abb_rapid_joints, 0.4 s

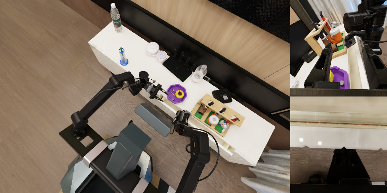R joints 31 123 -70 -10 -26 20, 410 -133 114, 45 0 -90, 3 -100 2, 0. L joints -17 129 -69 -85 -75 32, 419 42 294, 0 -99 12, -89 -5 -45, 46. Camera 120 -45 1140, 25 21 -94, 64 -77 0
T_ROB_R: MoveAbsJ [31.2,123.2,-69.6,-9.6,-25.7,20.4], vmax, fine, tool0;
T_ROB_R: g_MoveTo 0.0;
T_ROB_L: MoveAbsJ [-17.3,129.1,-68.7,-85.4,-75.1,31.6], vmax, fine, tool0;
T_ROB_L: g_MoveTo 45.7;

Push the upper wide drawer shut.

T_ROB_R: MoveAbsJ [29.4,124.7,-79.7,-4.9,-24.9,19.4], vmax, fine, tool0;
T_ROB_L: g_MoveTo 46.7;
